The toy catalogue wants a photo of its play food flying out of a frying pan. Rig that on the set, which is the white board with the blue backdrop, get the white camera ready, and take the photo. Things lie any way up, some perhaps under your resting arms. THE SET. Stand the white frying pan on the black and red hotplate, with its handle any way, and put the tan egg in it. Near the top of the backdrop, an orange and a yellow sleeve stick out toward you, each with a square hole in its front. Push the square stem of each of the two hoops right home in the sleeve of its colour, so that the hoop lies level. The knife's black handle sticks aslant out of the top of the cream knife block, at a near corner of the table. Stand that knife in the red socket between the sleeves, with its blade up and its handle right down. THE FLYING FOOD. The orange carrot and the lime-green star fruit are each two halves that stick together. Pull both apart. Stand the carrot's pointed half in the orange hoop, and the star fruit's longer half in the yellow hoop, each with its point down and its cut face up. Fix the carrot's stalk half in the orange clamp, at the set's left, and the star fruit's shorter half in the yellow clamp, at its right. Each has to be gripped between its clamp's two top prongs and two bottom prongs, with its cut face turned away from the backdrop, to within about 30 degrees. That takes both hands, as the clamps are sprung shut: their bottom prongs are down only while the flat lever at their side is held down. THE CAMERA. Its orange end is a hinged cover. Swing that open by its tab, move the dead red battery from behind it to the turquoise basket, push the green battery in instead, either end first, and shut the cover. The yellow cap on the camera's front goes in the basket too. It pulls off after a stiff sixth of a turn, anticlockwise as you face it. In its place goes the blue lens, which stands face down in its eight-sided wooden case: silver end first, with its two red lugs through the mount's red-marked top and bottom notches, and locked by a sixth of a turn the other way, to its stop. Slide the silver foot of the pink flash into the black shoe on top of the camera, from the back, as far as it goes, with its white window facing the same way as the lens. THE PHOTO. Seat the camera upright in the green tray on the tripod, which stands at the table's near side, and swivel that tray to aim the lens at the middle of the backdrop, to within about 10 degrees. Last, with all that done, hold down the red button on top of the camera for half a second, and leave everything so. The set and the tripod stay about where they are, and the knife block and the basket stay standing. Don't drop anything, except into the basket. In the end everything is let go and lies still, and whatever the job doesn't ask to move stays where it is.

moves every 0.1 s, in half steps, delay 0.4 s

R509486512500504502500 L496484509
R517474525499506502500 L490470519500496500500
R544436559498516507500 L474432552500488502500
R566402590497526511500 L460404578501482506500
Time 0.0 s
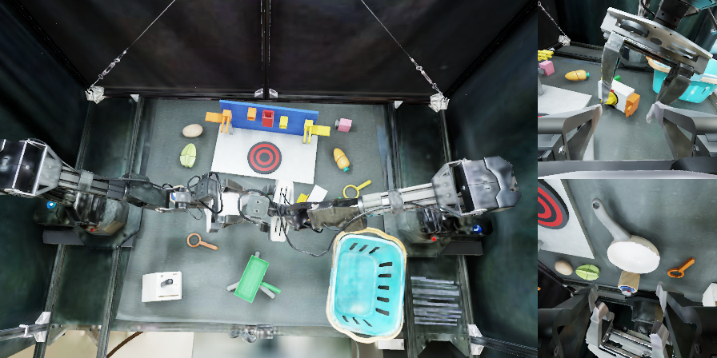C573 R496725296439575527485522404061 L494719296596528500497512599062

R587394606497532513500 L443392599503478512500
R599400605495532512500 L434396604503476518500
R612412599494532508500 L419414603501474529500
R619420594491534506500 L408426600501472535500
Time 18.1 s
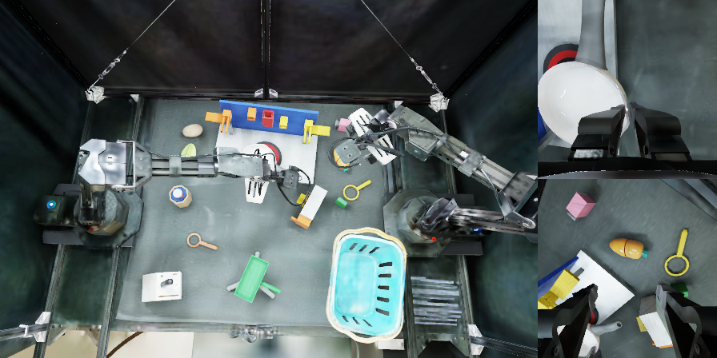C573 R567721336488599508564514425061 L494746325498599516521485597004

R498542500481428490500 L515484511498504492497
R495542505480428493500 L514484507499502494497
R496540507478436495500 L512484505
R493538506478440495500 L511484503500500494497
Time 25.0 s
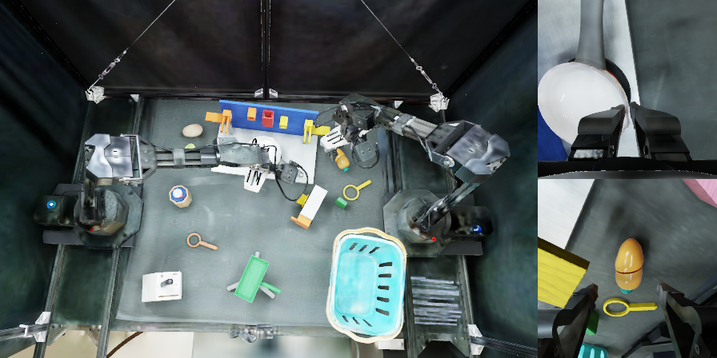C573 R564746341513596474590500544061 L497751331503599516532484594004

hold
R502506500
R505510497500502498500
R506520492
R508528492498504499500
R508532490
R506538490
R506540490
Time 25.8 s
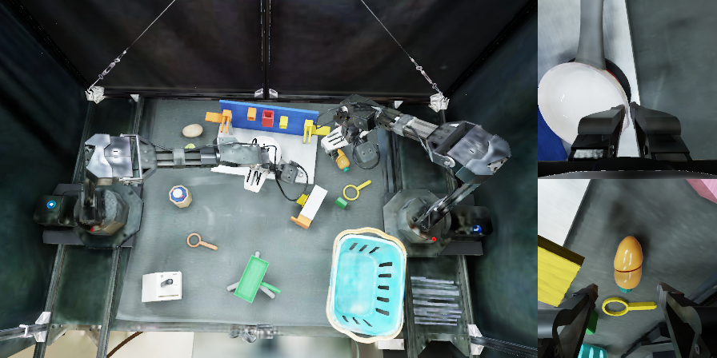C573 R564747340513596474590500544061 L497751331503599516532484594004

R505540488
R503538489
R503534489
R502526491
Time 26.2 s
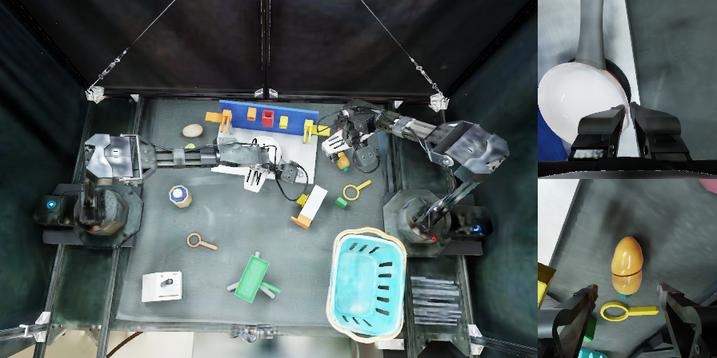C573 R565752339512596473590500543061 L497751331503599516532484594004

R502522491
R502516493
R500512494
R500510494
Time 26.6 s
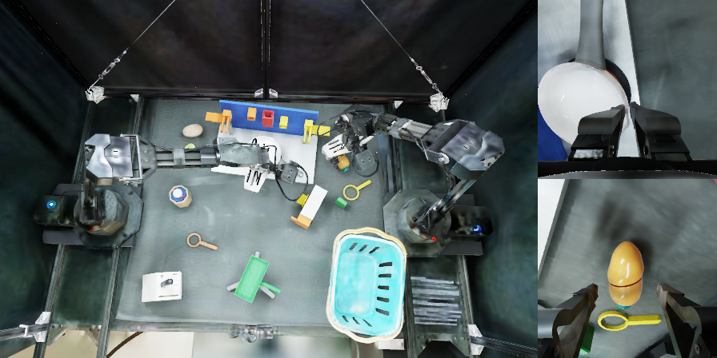C573 R566756338512596473591500542061 L497751331503599516532484594004

R500510494
R500510494
R501508496
R501508496
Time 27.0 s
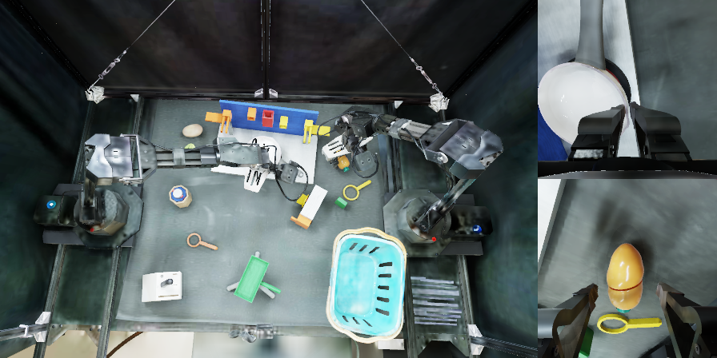C573 R566757338512596474591500542061 L497751331503599516532484594004

R500510494
R500510494
R500510494
R499508494
R500510494
R500510494
R500510494
R500510494
R501508496
R500510494
R500510494
R502510493
R500508494
R500508494
R501508496
R500510494
R500510494
R500508494
R500508494500498498460 L500498500500500498540
R499508494500498498460 L498500500500500500540
R499498494498498499460 L500492500500500500540
R499488496498498499465 L500484498500500500522
R499462496500498498465 L499460494500500498509
R498436499500498500465 L499440490
R500432461498524500490 L501428473513492484500
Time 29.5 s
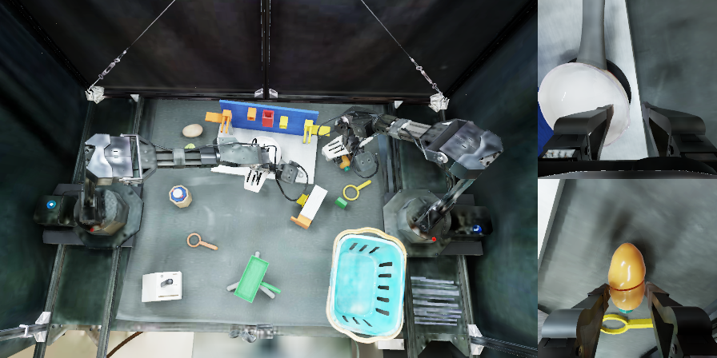C573 R566757338512596473591500542035 L497751331503599516532484594046

R507442424496550499490 L500430459527484475500
R508460393490572494490 L497442439537480466500
R503472382486580493490 L494452429543480464500
R494480386479584491490 L491456434544480464500
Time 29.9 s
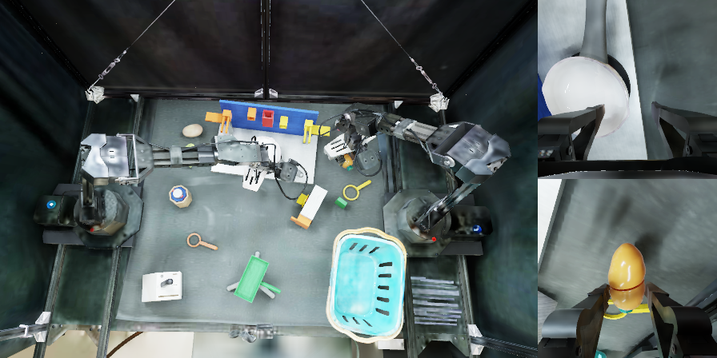C573 R567748336512595472592500538035 L495745331503598518527482595055

R488484396477584489490 L489456441546478463500
R479484408472584487490 L489454439550476460500
R472484414469582485490 L488452435554474459500
R462480425466582482490 L485448434556472459500
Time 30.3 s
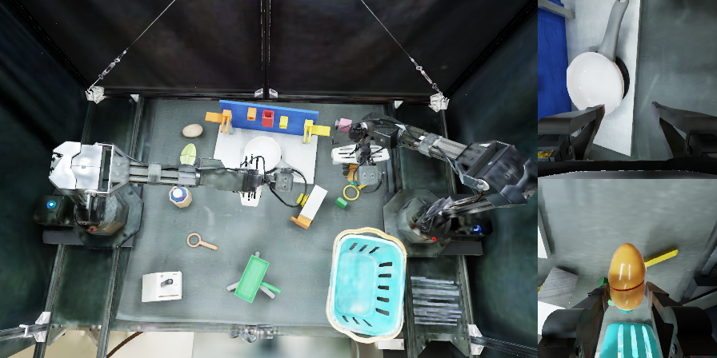C573 R568742317499593463599497489035 L495736321518589542504457590055

R457478435464580480490 L485452432558470460500
R447474445461578477490 L486456437553472464500
R439472454457578476490 L489454441549474465500
R427468465454574474490 L492458451544478468500
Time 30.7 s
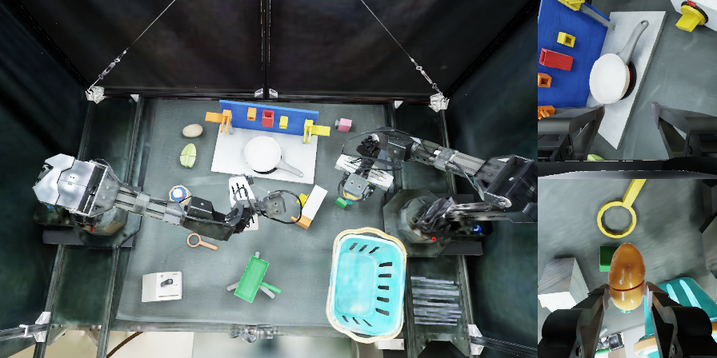C573 R564738303483586453578482440035 L493727310527566570473436572055

R417466476452574475490 L493462454538480470500
R404462487450570474490 L496470462529484476500
R396462496449568472490 L496474468524486480500
R384462505445564471490 L498480476517492485500
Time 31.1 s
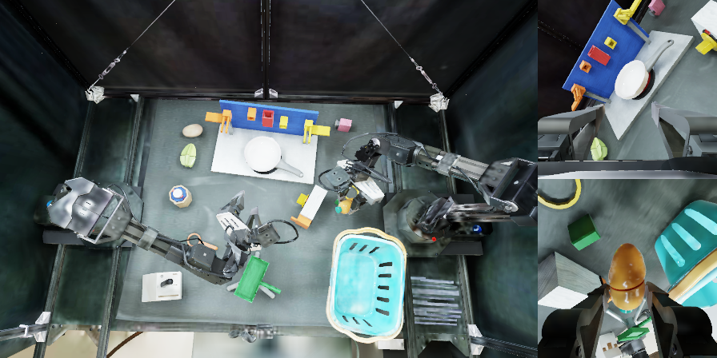C573 R555733295470577444536455418035 L491721300523538590448427544055

R375462511443562469490 L497484482514496490500
R365466520440560468490 L500488485509498494500
R360470525440556468490 L501492489505500497500
R360480527443550471490 L502494491
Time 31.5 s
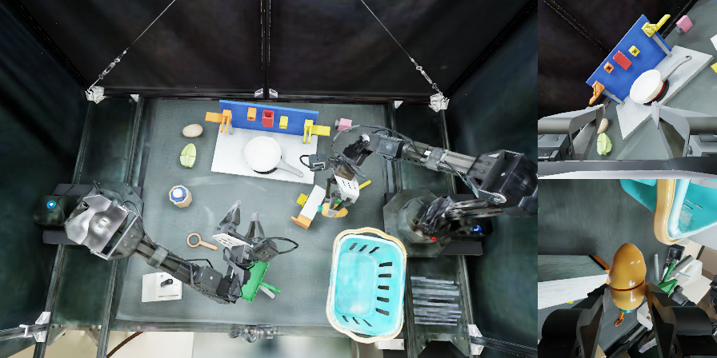C573 R539726293457565438489428432035 L490717295518523596436429529055

R365486528446544473490 L500494494
R375494528450536475490 L500494494
R385500527455532478490 L500494494
R401504523463524485490 L500494494
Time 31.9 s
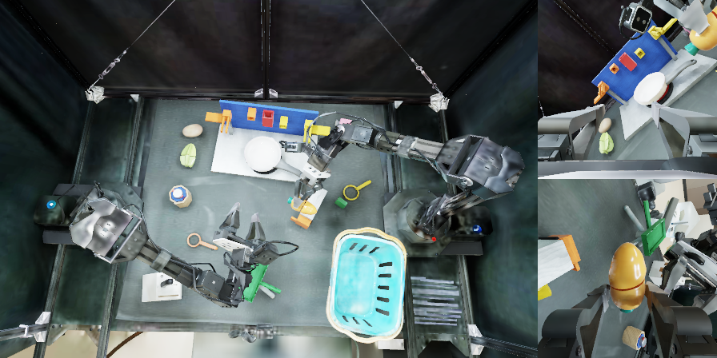C573 R517722298445552435452416473035 L490716295517520597434429526055

R412508518468520488490 L500494494
R427510514475514490490 L500494494
R439508511482510494490 L500494494
R456504507489506497490 L500494494
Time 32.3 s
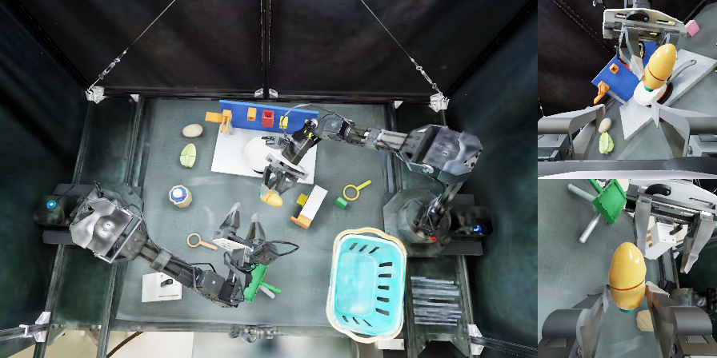C573 R498722304438543434437423509035 L490716295517520597434429526055

R468500502494504500490 L500494494
R479498497 L500494494
R484494496 L500494494
R486494495 L500494494
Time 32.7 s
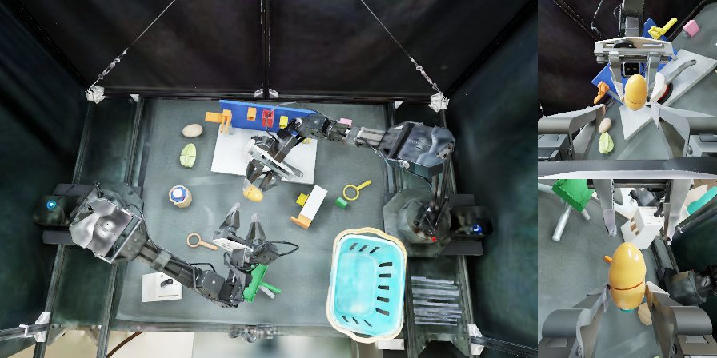C573 R489725307436538433433429524035 L490716295517520597434429526055

R486494495 L499496494
R488494495 L501498496
R489496497
R489494497
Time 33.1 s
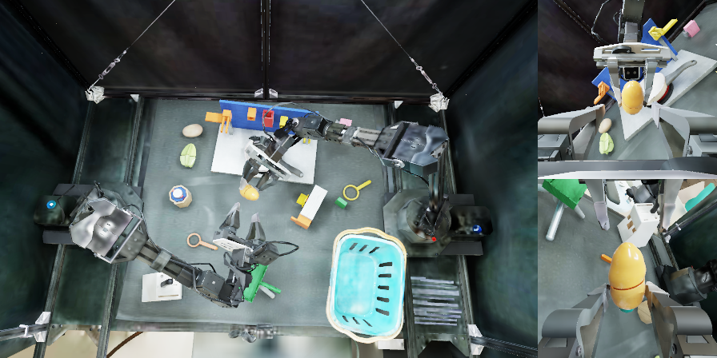C573 R488725307435538434433430525035 L490716294517519597434429526055

R488496495
R488494495
R488494495
R493496496
R493496498
R493498498
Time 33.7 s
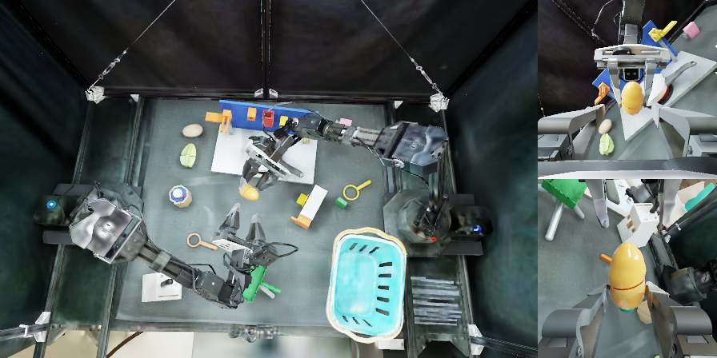C573 R488725307435538434434430525035 L490716294517519597434429526055

R493496498
R495500497
R495498497
R496498499
R496500499
R495498497
R496498499
R496500499
R496498499
R497500497
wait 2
R497500497 L501502506
R497500497 L503502512500502498500
R496498499 L506504523
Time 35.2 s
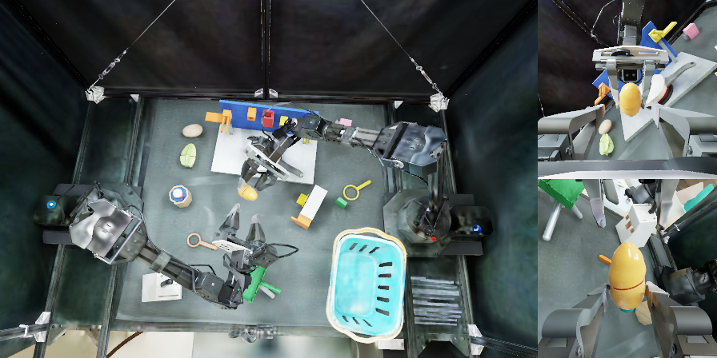C573 R487725307435537434434429525035 L490716294518519597434429526055

L506504533
L505502542
L504500548
L506500546
L504500547
L503500543
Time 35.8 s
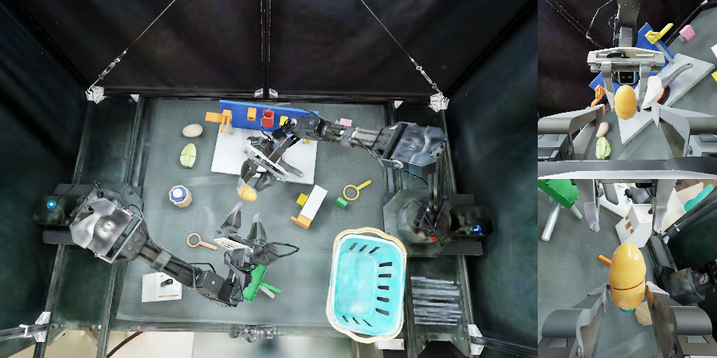C573 R487724307435537434434429525035 L492717296520519596434430527055

L501500537
L499498529
L498496523
L498496517
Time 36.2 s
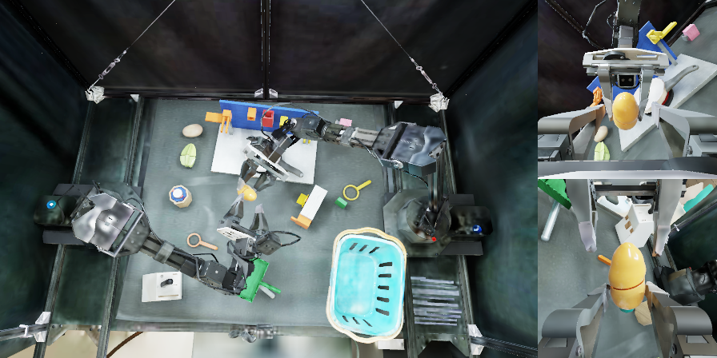C573 R486724307435537434434429525035 L493718302520519596434430527055

L497496513
L497494511
L497496511
L497496511
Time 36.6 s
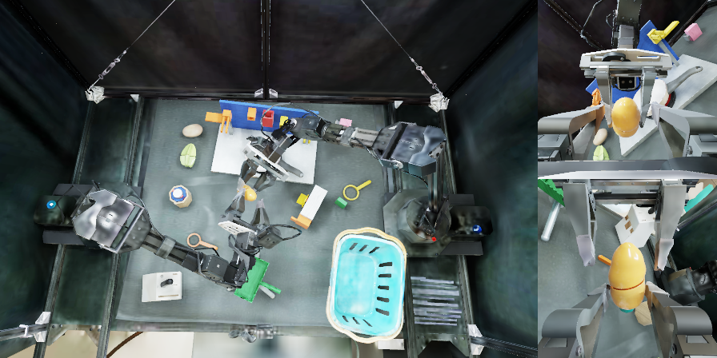C573 R486725307435537434434429525035 L493719305520519596434430527055

L497496511
L497496511
L497496511
L497496511
L497496511
L496496507
L496496507
L498496507
L498494507
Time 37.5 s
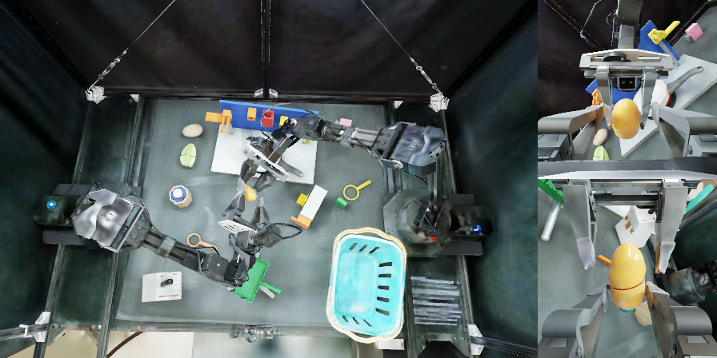C573 R486725307435537434434429525035 L493719306519519596434430527055

L498494507
L498496509
L498496507
L498496507
L498498507
L498498507
L497496505
L497496505
L499496504
L497498505
L497498505
L499498504502500500460
L497498505502500500460
L497498505500498500460
L497498505500498502468
L497498505500498502468
L497498505500498502468
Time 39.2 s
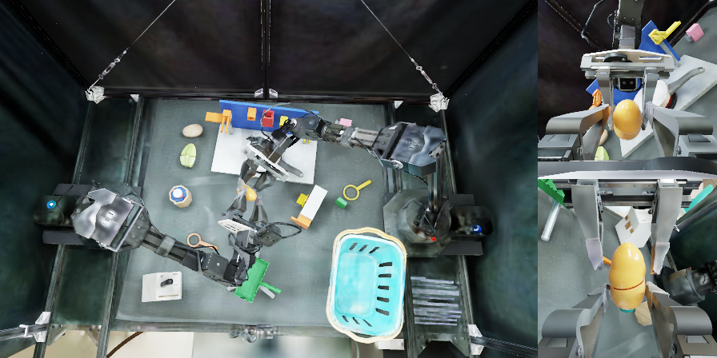C573 R486724307435537434434429525035 L493718306520518596434430527033

R498504500 L499496502
R497506503 L502494501
R492514508 L507484494
R485522514 L515478488
R482522519510498491490 L514482488496506509490
R480510519521496486490 L506496490491510521490
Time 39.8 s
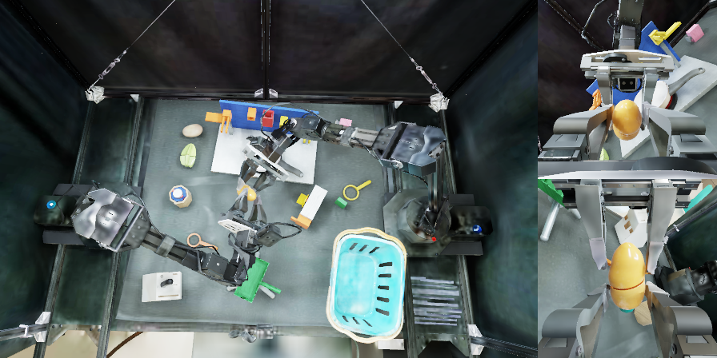C573 R486724307435537434434429525035 L493718306519518596434430526033

R479504532547500474490 L487522497476522543490
R479506540569502462490 L468542504467532564490
R474498567583514462490 L459558510461536574490
R467488589590522471490 L455562518460536578490
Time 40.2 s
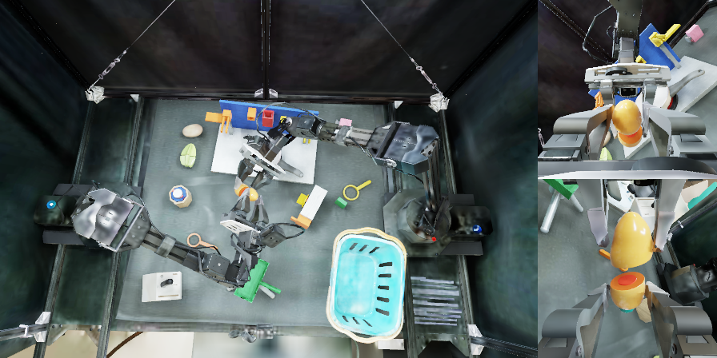C573 R484727310438543435431431520035 L495716305520521596439426529033

R462486603584528483490 L454564520460534578490
R463486604578530488490 L453566518460534576490
R463488596567526495490 L451566517460534576490
R464496584560522499490 L450566515458534579490
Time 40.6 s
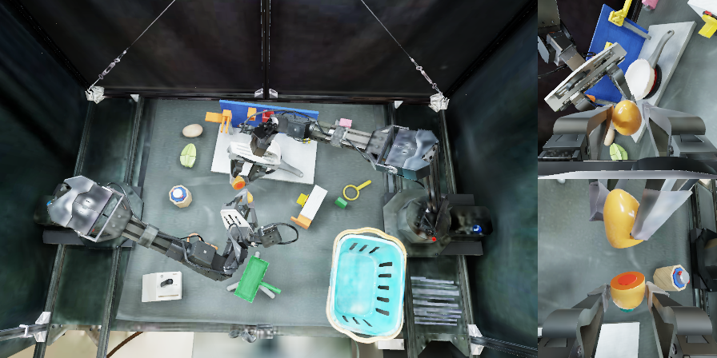C573 R480732319451580465414448500035 L489724305523550583484417554033

R465508567549518500490 L453560512461530574490
R466512554544514501490 L457556509463528567490
R471512538533508502490 L465550507467524558490
R474514529528504503490 L470546504470520553490
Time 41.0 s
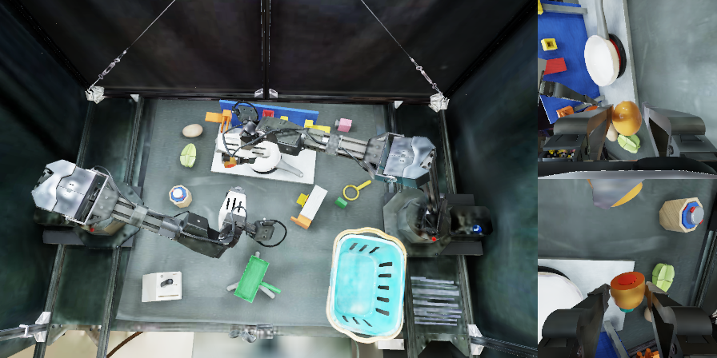C573 R474732335455589509411455495035 L481735309508576565537438569033

R482510519519502503490 L474540503474518546490
R485504514513502503490 L478536503477516541490
R490496509509500502490 L484528502481512532490
R493494504 L486524502484510527490
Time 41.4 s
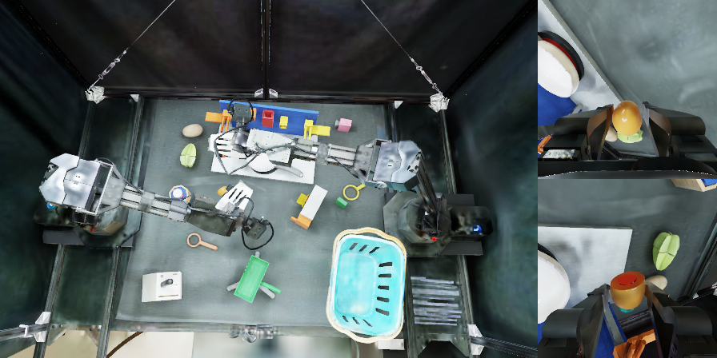C573 R470735342457585530410457493035 L473743311486586549568472568033

R494494501 L493520498488506519490
R494492501 L496516499493504514490
R494492500 L500510498496502507490
R494492501 L501508496
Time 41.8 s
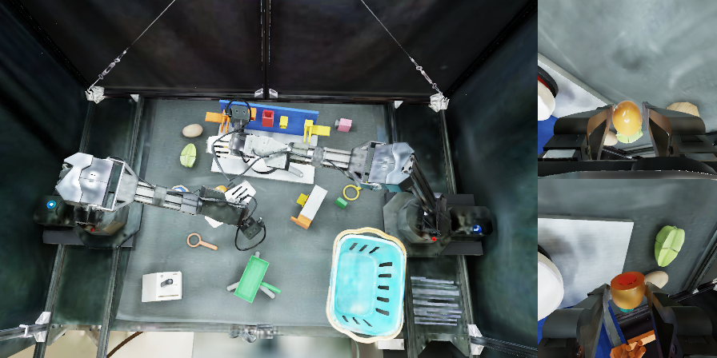C573 R469737344458584534410458491035 L469747312471586542577495563033

R494492500 L501508498
R494490501 L503506495
R494492501 L503506497
R494492501 L501506498
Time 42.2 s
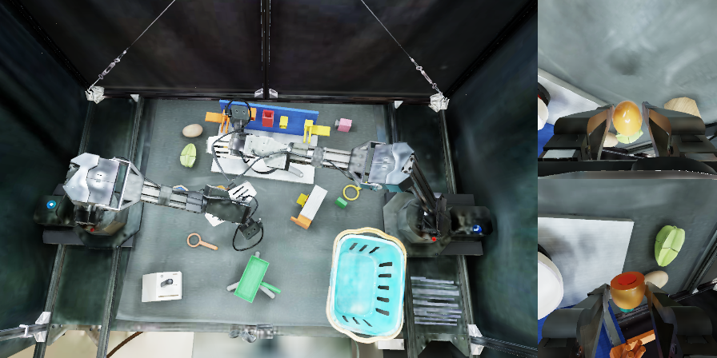C573 R469737344458584534410458491035 L468748312468585541578500562033

R494492500 L501508498
R494490501 L501506498
R494492501 L501506498
R494492501 L501508498
R494490501 L503506495
R494492501 L501506498
R494492501 L501508498
R494490500 L501508498
R494492501 L501506498
R494492501 L501506498
R494492501 L503506495
R497494503 L501506496
R498496500 L501506498
R498496499 L501506498
R498496500 L501508498
L501508498
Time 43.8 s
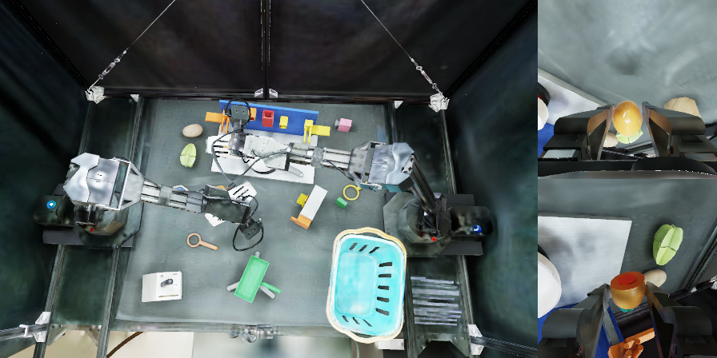C573 R469736344457583535410457490035 L468748312468585541578500562033

L503506497
L501504498
L501504498
hold
hold
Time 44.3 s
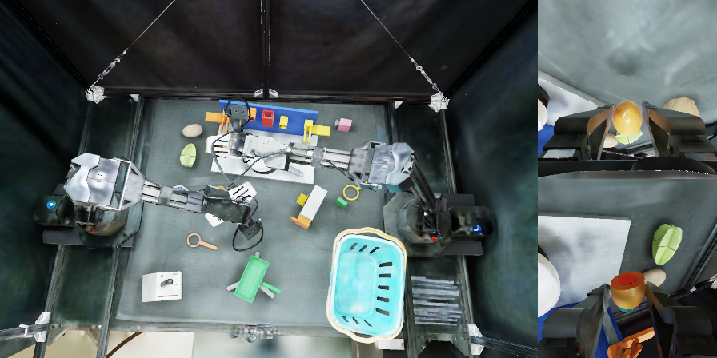C573 R469736344457583535410457490035 L468749312467585541578501562033

L504520499
L504554499
L504564501
L499544502
L494522501
L492508502
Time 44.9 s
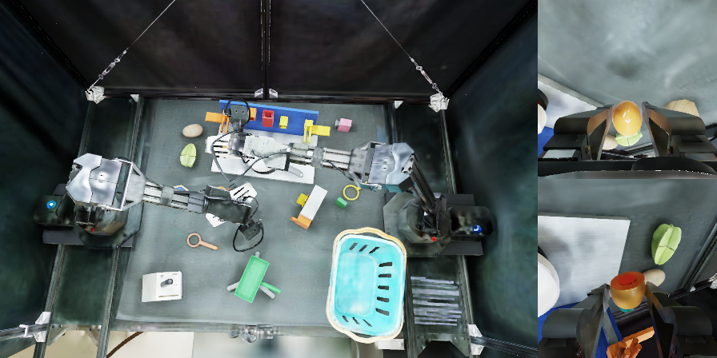C573 R469736344456583535410457490035 L469752311468586540579501562033

L492504502
L492504502
L490506502
L492504502
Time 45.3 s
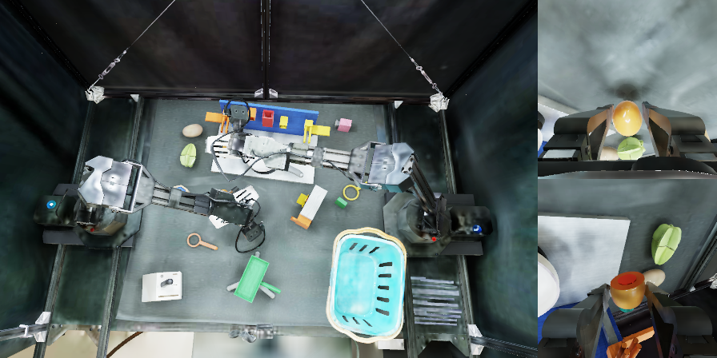C573 R469736344456583535410457490035 L470757311468586540579501561033

L494504501
L496502501
hold
hold
hold
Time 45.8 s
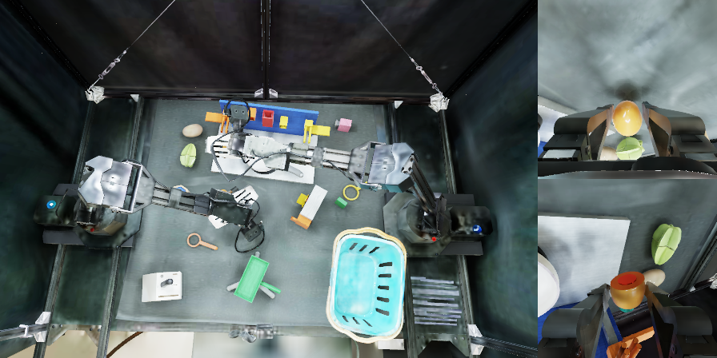C573 R469736344456583535410457490035 L469758312467586540579501562033

hold
hold
L500500502500500500522
L502500500500500500522
L500500500500500500518
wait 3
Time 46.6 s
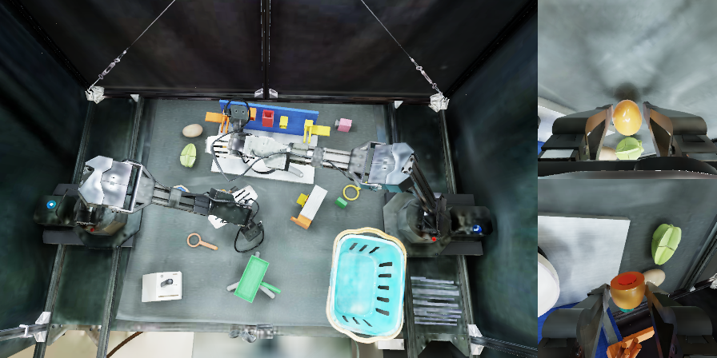C573 R469736344456583535410457490035 L469758312467586540579501562051

hold
L503494497
L505488495
L514468484
L525450475
L506420484492498492500
L486396493481496484500
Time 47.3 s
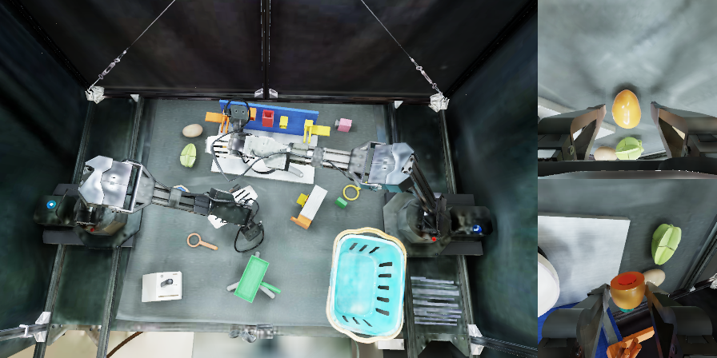C573 R469736344456583535410457490035 L468757312466585540578502562053

L450384513471492476500
L419384529462486473500
L401392531454482464500
L391402526448482458500
